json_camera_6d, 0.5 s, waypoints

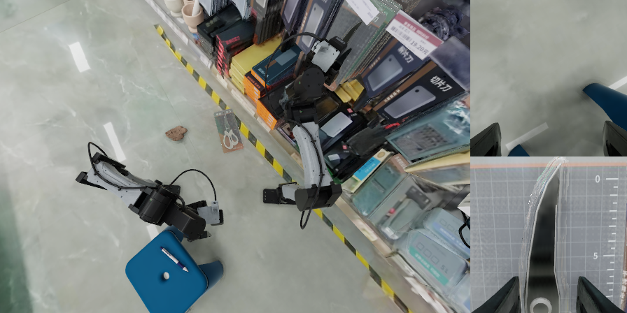R 307 -313 549, 71 -70 -4, 67 70 -25, 40. L -97 237 665, 44 46 77, 12 82 -56, 72. Camera 957, -3 -31 -95
{"right": {"position": [0.307, -0.313, 0.549], "rotation": [-0.207, -0.151, -0.967, 0.668, 0.700, -0.253], "gripper": 0.040}, "left": {"position": [-0.097, 0.237, 0.665], "rotation": [0.891, -0.336, -0.307, 0.117, 0.820, -0.560], "gripper": 0.072}}

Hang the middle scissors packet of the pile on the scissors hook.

{"right": {"position": [0.312, -0.314, 0.549], "rotation": [-0.204, -0.157, -0.966, 0.661, 0.706, -0.254], "gripper": 0.000}, "left": {"position": [-0.097, 0.234, 0.656], "rotation": [0.881, -0.341, -0.327, 0.103, 0.814, -0.571], "gripper": 0.072}}
